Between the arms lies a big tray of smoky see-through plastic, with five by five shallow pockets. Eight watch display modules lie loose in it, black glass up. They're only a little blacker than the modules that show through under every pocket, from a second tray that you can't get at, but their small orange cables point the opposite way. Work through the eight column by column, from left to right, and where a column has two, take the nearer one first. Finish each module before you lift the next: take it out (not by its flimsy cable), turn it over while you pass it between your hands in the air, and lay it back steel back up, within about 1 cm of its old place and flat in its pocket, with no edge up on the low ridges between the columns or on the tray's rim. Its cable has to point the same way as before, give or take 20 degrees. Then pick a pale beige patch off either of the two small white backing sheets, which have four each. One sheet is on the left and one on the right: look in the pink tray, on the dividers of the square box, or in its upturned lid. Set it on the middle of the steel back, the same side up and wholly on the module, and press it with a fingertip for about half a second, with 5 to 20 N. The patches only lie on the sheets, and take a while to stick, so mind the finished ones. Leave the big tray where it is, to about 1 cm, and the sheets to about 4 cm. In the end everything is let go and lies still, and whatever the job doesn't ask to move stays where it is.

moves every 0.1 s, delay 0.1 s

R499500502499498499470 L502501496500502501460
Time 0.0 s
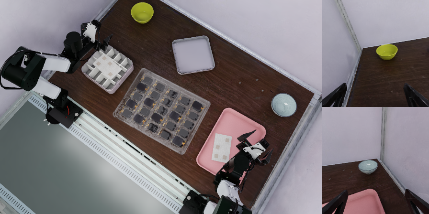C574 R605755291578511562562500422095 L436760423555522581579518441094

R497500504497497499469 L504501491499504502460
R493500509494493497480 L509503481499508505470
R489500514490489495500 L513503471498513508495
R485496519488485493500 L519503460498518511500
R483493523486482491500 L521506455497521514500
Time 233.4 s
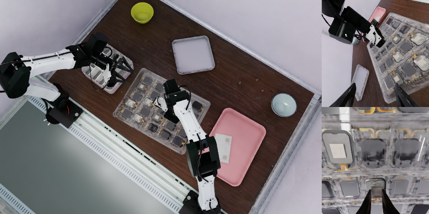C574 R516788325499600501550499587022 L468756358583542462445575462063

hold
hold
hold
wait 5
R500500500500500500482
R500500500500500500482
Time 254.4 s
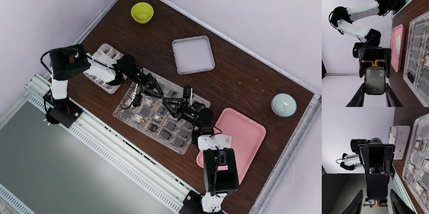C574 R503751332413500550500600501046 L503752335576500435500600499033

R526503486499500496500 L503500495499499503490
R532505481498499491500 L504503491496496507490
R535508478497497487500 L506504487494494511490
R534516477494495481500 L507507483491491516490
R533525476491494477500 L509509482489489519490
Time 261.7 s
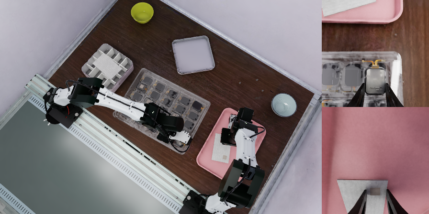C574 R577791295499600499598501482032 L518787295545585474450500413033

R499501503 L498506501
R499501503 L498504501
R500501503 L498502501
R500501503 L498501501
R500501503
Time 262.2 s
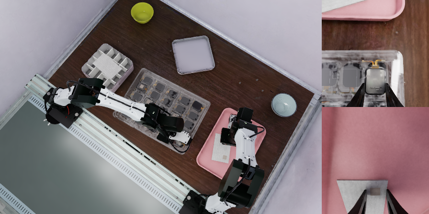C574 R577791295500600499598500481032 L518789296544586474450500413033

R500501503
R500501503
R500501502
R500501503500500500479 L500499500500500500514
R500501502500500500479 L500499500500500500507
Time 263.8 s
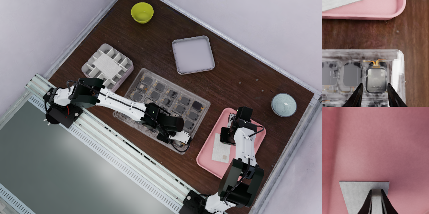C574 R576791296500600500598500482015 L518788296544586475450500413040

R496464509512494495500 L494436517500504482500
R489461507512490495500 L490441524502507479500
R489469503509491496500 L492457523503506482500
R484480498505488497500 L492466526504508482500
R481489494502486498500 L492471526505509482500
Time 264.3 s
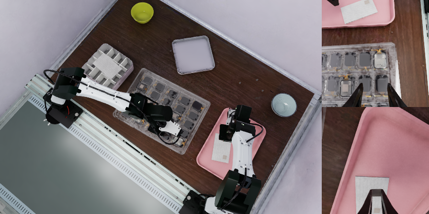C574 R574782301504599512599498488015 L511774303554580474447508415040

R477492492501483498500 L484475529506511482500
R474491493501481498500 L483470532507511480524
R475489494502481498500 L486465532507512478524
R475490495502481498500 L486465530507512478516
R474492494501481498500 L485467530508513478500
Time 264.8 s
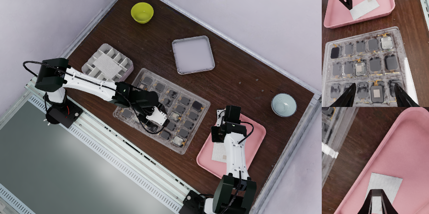C574 R565781300503599513600497507015 L501772316560575475441521422063

R474492494501480498500 L483470530508513479500
R474492494501480498500 L482472529508514479500
R475492493501480498500 L482472529508514479500
R475492493501480498500 L481473529509514479500
R476492492501481498500 L480474528509514480500
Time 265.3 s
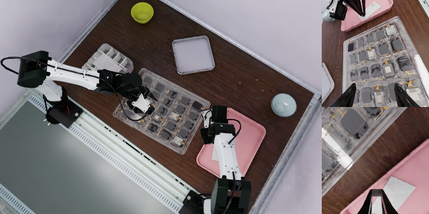C574 R554781301501599513596496529015 L491768330569567474438537431063

R476492492501481498500 L479474528509515480500
R476492492501481498500 L478475527510516480500
R476492492501481498500 L477477527510516481500
R476492492501480498500 L476478525510516482500
R476492492501480498500 L475479525510516482500
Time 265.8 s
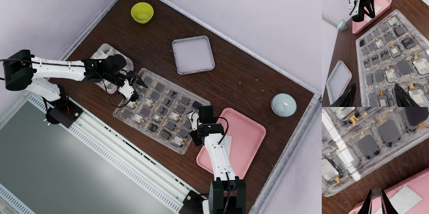C574 R542781300499599513587495550015 L480763345577557472439554442063

R477492492501481498500 L474481523509516483500
R475492493501479498500 L471484522509517484500
R473492494501478498500 L470486520509518485500
R478492495501481498500 L475489512507516488500
R477493496500480498500 L483492500504513492500
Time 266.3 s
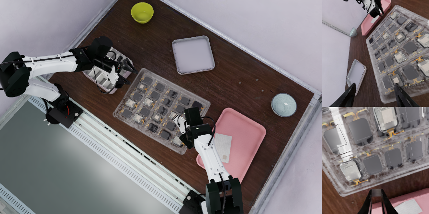C574 R531781299497599512572494569015 L471758359583547470444570455063

R479494498500481498500 L492492490501511494500
R481494499499483498500 L497493488500509496500
R485499496497485498500 L498493491499506497500
R490502495496488497500 L498494493499504498500
R493503493496490497500 L499494494499503498500
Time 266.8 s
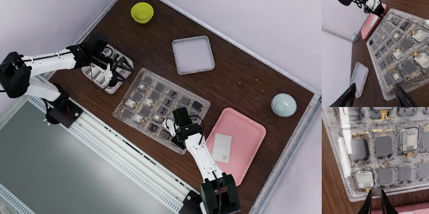C574 R522782299496599511557493582015 L468757360583544465445574462063

R496501493496492498500 L499494496499503499500
R499500494497494498500 L500495497
R502500495497496498500 L500497499
R502502494496497498500 L502496501
R502503494496497498500 L502496502
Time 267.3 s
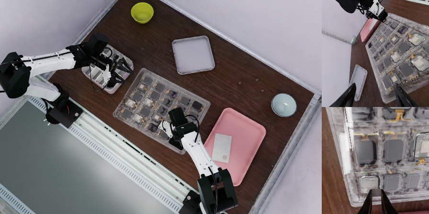C574 R520785298497600508552495585015 L467757358582543461443573462063

R502503494495497498500 L503496503
R502499495497497498500 L502498502
R502496496498497499500
R502494496499497499500
R502493497499497499500
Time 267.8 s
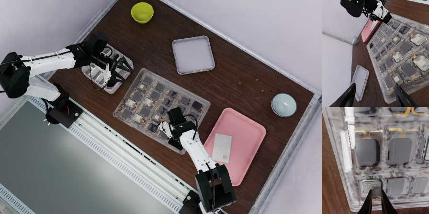C574 R520788297498600504552497586015 L468756358582542462444574463063

R502493497499497499500
R503493497499497499500
R502494497
R502495497
R502495498
R501496500
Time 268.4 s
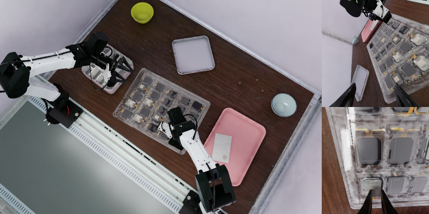C574 R520787296499600503549498587015 L468756358582542462444574463063

R500496501
R500496502
R500496502
R500498502
hold
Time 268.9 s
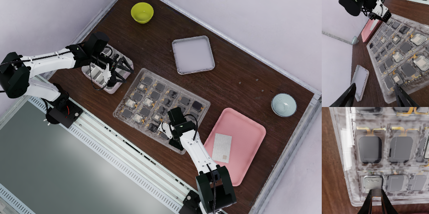C574 R521786296499600503549497587015 L468756358582542462444574463063

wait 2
R499503499499501500500
R497505497498501500500
R497506497497501500500
R498506497497501499500
R498506497497501499500
R498507497497501499500
R498508496497501499500
R498508496497501499500
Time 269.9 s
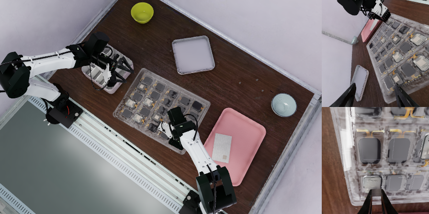C574 R520786297499600504549497587015 L468756358582542462444574463063

R499507497497501499500
R500506498
R500503499
hold
hold
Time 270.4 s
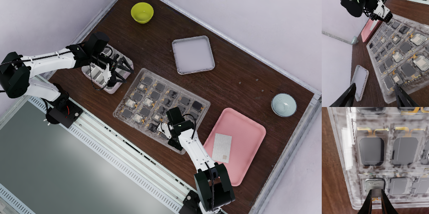C574 R520788296500600501550499587015 L468756358582542462444574463063

hold
R500499500500500501514
R500499500500500501508
R500499500500500501505
hold
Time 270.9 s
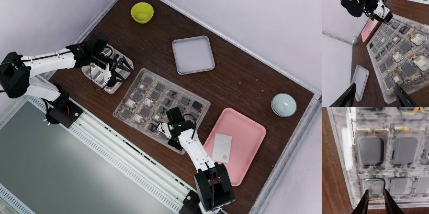C574 R520788296500600501550499587025 L468756358582542462444574463063

hold
hold
hold
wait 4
R500499500501500500482
R500500500501500500482
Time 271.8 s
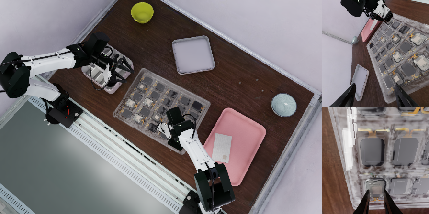C574 R520788296499600501550499587020 L468756358582543462444574463063

R500500500501500500490
hold
R501500499500500499505
R501500499500500499505
hold
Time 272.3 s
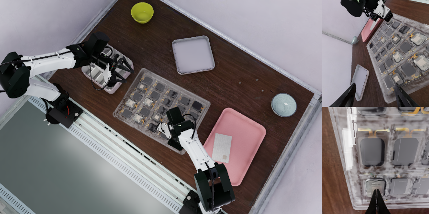C574 R520788296499600501550499587001 L468756358582543462444574463063

hold
R502502498499500499500
R503505496498500499500
R503507495497500498500
R503510493496500498500
R503511493496500498500
R504513492495500498500
R505514491494500497500
R505516489494500497500
R505517488493500497500
R505519487493500497500
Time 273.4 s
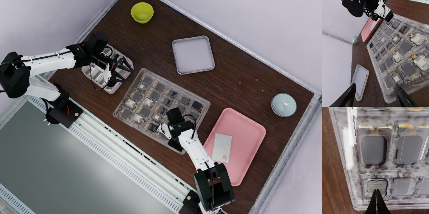C574 R520789295500600500550500587002 L468756358582543462444574463063

R506520487492500497500
R506522485491500496500
R507524483490499496500
R507526481489499496500
R508528479489500495500
R508529477488500495500
R509531475487500495500
R511533473486500494500
R512535472485500494500
R500500500500500500500
hold
R500500499
hold
R499488503504500501500
R497476506508500503500
R497467508511500504500
R497463508512500505500
R504477514509501504500
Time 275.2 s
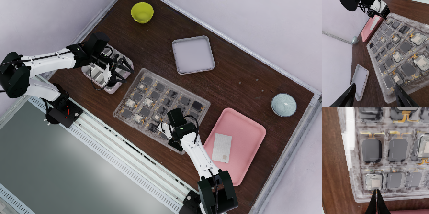C574 R519782296497600508550495587002 L468756358582543462444574463063

R511491520505501504500
R518502530503501505500
R522504541504500507500
R518505544504499508500
R516506546505497508500
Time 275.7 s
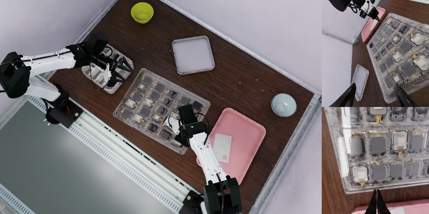C574 R526777302493599514554492584002 L468756358582543462444574463063

R516505546506496509500
R515505544506496509500
R516505546506497509540
R517505547506497509540
R515505545506497509528
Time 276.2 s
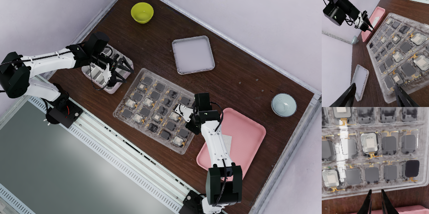C574 R535779316485597518556493583028 L468756358582543462444574463063

R515505542506497509500
R513506537505497508500
R509505534505497508500
R508506529504497507500
R505506523503497506500
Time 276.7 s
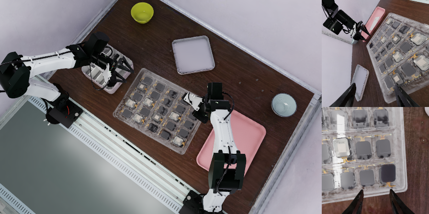C574 R542779329478595522557494582043 L468756358582543462444574463063

R502509517502497505500
R500512512500497504500
R499515509499498504500
R500515510499498503500
R501515509499499503500
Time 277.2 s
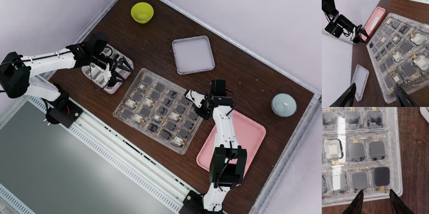C574 R544781332475594522556495583043 L468756358582543462444574463063

R501514510499499503500
R501512509500499503500
R500510509500498503500
R500508508500498503500
R499506508501498503500
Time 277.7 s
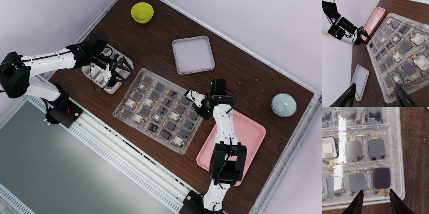C574 R544784333475595521556497583043 L468756358582543462444574463063

R499506507501499503500
R499506505500499503500
R499507505
R500506505
R499504504
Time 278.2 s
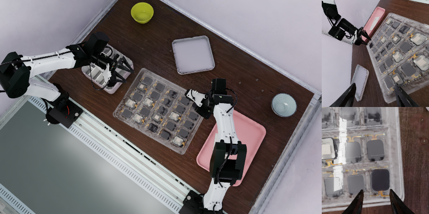C574 R544785333473594520556498583043 L468756358582543462444574463063

R499500503
R499498504
R500498503
R500499502
hold
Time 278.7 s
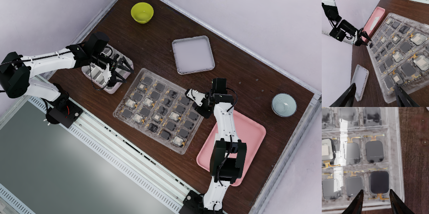C574 R544786334472594520556499583043 L468756358582543462444574463063

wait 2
R500500501
R500500502501500499500
R501500504
R501500506502499499500
R501500505
R501501504
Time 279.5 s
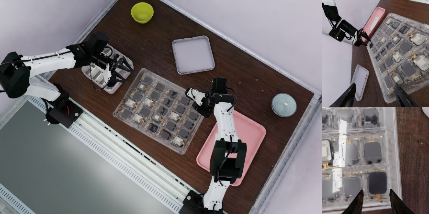C574 R544785335472593522555497583043 L468756358582543462444574463063

R500502501
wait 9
R500504499499500500500
R499507498498500500500
R498508498
R498508497498500500500
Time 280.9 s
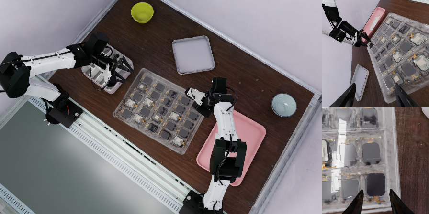C574 R544786336472593522555497584043 L468756358582543462444574463063

R499508497498500500500
R500507497
R500508496497500500500
R500509496497500500500
R500507496
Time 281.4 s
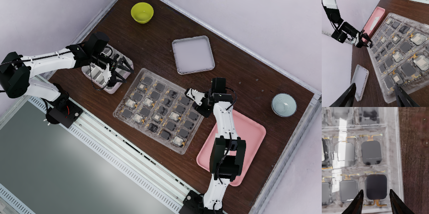C574 R544789336472594520555498584043 L468756358582543462444574463063

R500504497
R500503497
R500503497
R500503497
R500503497
R500503497
R500503497
R500503497
R500503497
R500503497
R500503497
R500503497
R500503497
R500503497
R500503497
R500503498
R500503498
R500502498
R500502498499500500483
R500503498499500500483
R501503499499500499488
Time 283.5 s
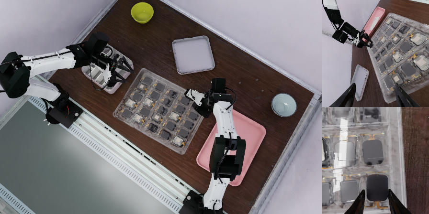C574 R544789335471594519555500584036 L468756358582543462444574463063

R502502500500500499493
R502502500500500499493
R502502500500500499493
R502502500
R502502500
R502497501501500499490
R502492502502500498490
R502480504505500499490
R502468506508501499490
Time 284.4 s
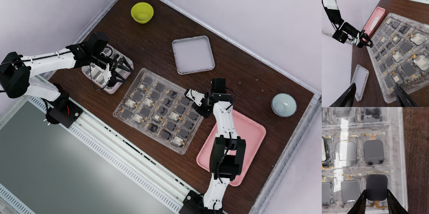C574 R544789335471594519555500584033 L468756358582543462444574463063

R500457507509503501490
R498447509510504504490
R492443508508507510490
R486443508506510515490
R479445509503512521490
R476448508501513524490
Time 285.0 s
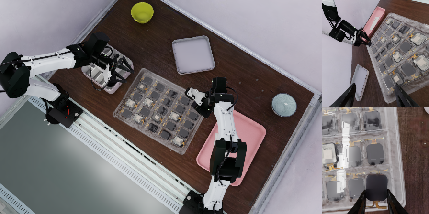C574 R542784334467593519558504581033 L468756358582543462444574463063

R475449507499514526490
R475452505498515528490
R475454504497515528490
R475455504496515529490
R474456504496515529490
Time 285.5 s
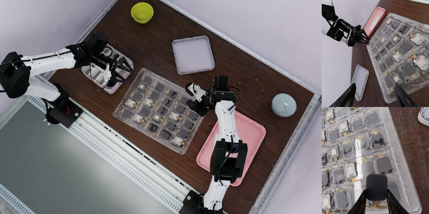C574 R535778334449584518567525570033 L468756358582543462444574463063

R474456504496514529490
R475457504495514529490
R475457503496514530490
R475457504496514530490 L502500498501501498500
R474455504497514530490 L505499496501502496500
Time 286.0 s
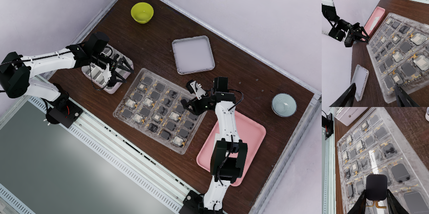C574 R528775333431571517567552553033 L468756358582543462444574463063

R475449506499514529490 L512498492503505492500
R474445507500514529490 L518496489504507488500
R475442509501513529490 L524494485505510484500
R475442509502513529490 L528490484506512480500
R474443509502512529490 L531486482507513477500
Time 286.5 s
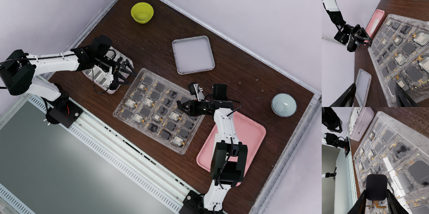C574 R522772331419554523559576529033 L472758355583538459448580470063

R473444507502511529490 L532483482508514475500
R474441509503510529490 L531481481508514474500
R475440510504510529490 L531480481509515473500
R476438509504510529490 L530479481509515473500
R476436508505510528490 L530477481509515472500
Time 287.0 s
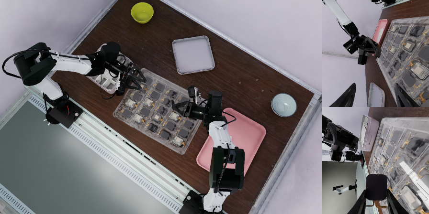C574 R514770330413535534539592508033 L483759349582523448464592483063

R477434507505510528490 L532473482509514471500
R478432507506510527490 L533469483510514470500
R481435507507510525490 L532470482509512473492
R485440507507510522490 L528472483508510477492
R490449506508508517490 L520476487506507483495
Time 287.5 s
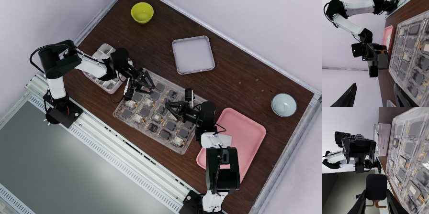C574 R506762331412514545513599495033 L494757342577507436487599495059

R495459505508505512490 L516480489504505488500
R499467504508503507490 L514484491502503492500
R500471502508502505490 L514487490501502494500
R499475501508501503490 L513490491501501495500
R499476500508500502490 L513491494500500496500
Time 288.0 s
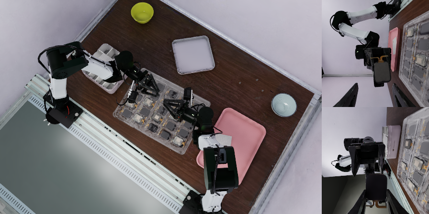C574 R504757332413505550502600494033 L499754337573502432497600500056

R499478500508500501490 L514490496500499497500
R499481499507500501490 L515490497500498497500
R499483499506500501490 L515490496500498497500
R499485499505500500490 L514492498500497498500
R500490500503500500490 L512493501499497498500
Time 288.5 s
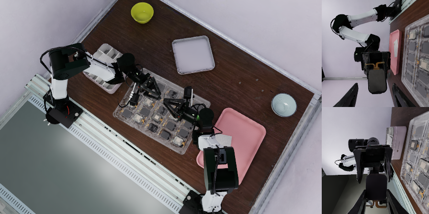C574 R504753332414501550500600499033 L500753334571501430499600500056

R500496500 L511493503499497499500
L510493503499497499500
R500503501 L510492503500497498500
R500503501 L509492503500497498500
R500503501 L508493503
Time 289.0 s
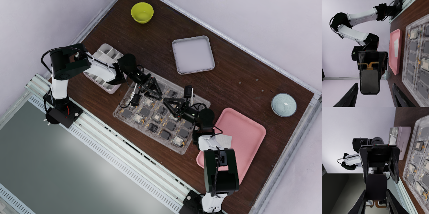C574 R504750332414499550500600501033 L502753334572501431500600500056

R500503501 L505497502
R500503501 L502499501
R500503501
R500503501
R500503501
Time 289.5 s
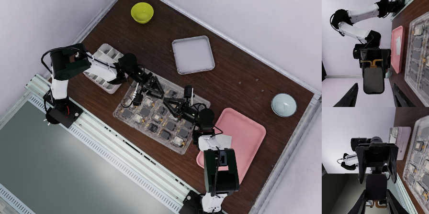C574 R504750332414499550500600501033 L503751335573500432501600500056

R500503501
R500503501
R500502501
R500502501
hold
hold
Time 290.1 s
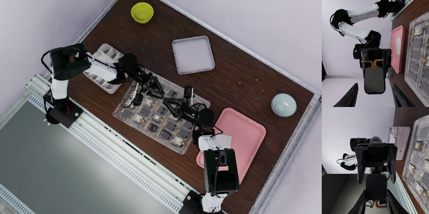C574 R504751332414500550500600501033 L504751335573500432501600500056

hold
L499501500500501500470
L499500499500501500470
L499501499500500500480
L500500500500500500493
L500500500500500500493
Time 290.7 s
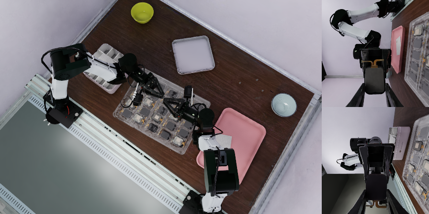C574 R504751332414500550500600501033 L504751335573500432501600500033

L500500500500500500493
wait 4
R500500500500500500514
R500500500500500500513
R505500498500500500511
R510499495
R518500489500500498500 L502501501499499502490
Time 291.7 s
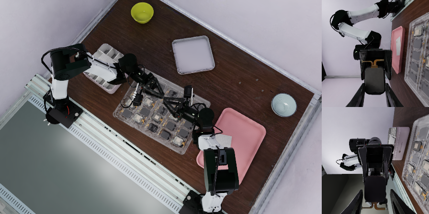C574 R504751332414500550500600501045 L503752334573500432500600500033

R525501483500500496500 L503502501498498503490
R534504476498500492500 L508505501496495508490
R537503469497499488500 L512507502494492512490
R536503465496497482500 L518510503491489517490
R534510462493497478500 L521509505490486519490
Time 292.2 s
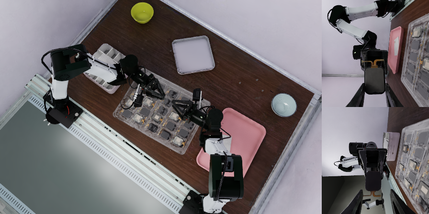C574 R514753329416507554508600499045 L505754334575503434494600497033

R532520460489496476500 L523508506489485521490
R531525459487496475500 L523508507488484522490
R532526459486496475487 L523507507488483522490
R533526456486498474487 L523506508488483522490
R534524455487498474491 L522506508488483522490
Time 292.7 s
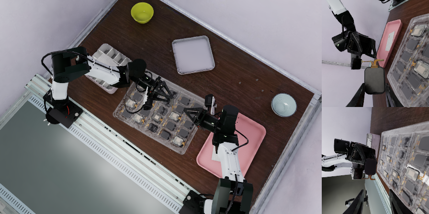C574 R527757320423536552537592491037 L513759334582515445471594482033

R534521455488498474500 L521505508489483522490
R535518457489498474500 L521507508488483522490
R535516459489499473500 L520509507488483523490
R536514460490499473500 L519511507488483523490
R536512461490499473500 L519515507488483524490
